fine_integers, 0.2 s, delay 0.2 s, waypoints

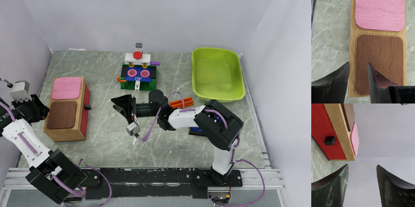R 258 138 196, -6 100 -5, 6 6 100, 46. L 235 429 185, 80 -4 -59, 9 -98 20, 31. Camera -178 0 946, 51 -3 -86, -1 -100 4
25779,13838,19559,-62,-22194,-20989,4623,23539,42863,18502,26786,2597,13442,3094

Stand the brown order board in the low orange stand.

25788,15438,20159,485,-21949,-21835,4601,23717,42718,18978,26577,2303,13686,3015
